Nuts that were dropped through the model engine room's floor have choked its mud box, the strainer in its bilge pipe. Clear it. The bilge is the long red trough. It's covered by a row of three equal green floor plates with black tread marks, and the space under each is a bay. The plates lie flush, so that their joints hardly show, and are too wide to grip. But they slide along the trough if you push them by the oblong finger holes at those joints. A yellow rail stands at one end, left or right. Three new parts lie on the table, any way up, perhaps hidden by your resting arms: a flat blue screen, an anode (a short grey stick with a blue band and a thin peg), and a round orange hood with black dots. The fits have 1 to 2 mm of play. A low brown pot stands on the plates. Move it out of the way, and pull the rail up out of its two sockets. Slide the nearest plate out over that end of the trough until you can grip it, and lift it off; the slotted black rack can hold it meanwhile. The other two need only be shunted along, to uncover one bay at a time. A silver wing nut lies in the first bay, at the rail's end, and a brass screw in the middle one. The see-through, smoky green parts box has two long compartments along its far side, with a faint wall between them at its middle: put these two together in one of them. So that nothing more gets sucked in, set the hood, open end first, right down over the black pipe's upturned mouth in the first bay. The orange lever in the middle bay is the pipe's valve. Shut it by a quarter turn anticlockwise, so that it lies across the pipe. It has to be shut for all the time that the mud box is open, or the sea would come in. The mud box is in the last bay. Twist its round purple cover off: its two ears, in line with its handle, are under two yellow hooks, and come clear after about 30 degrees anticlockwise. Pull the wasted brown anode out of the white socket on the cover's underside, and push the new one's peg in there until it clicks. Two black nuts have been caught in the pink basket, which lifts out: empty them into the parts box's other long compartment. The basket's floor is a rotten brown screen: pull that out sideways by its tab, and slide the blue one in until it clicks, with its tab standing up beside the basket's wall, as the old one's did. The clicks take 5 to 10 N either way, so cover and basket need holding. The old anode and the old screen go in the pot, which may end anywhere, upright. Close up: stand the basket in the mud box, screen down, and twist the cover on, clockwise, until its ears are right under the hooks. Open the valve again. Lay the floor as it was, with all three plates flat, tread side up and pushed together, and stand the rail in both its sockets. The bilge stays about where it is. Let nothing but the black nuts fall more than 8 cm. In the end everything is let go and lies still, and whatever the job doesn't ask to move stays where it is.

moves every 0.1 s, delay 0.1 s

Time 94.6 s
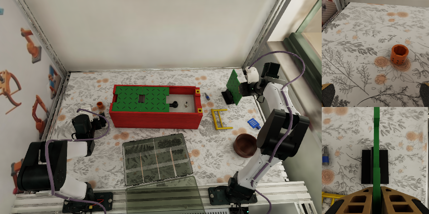C557 R606684404489579560598499518006 L413703376476543587597501525093

R498490502503500500494
R498490502503500500494
R498490502503499500494
R498490502503499500494
R498490502503499500494
R498490502503499500494
R498490502503499500494
R498490502503499500494
R498491502
R499491501
R499491501
R499492501
R499492501
